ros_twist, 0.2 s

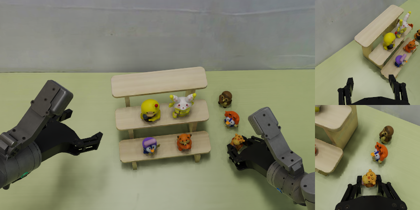R 464 -123 23, 67 37 -64, 50 -87 2, 29. L 458 205 172, 60 -51 -62, -65 -76 0, 72. Camera 121 75 905, 46 -2 -89, -4 -100 0

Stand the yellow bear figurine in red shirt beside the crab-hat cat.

right_twist: {linear: {x: 0.000, y: 0.001, z: 0.003}, angular: {x: 0.00, y: -0.01, z: 0.02}}
right_gripper: {position: 0.054}
left_twist: {linear: {x: 0.000, y: 0.000, z: 0.000}, angular: {x: 0.00, y: 0.00, z: 0.00}}
left_gripper: {position: 0.072}
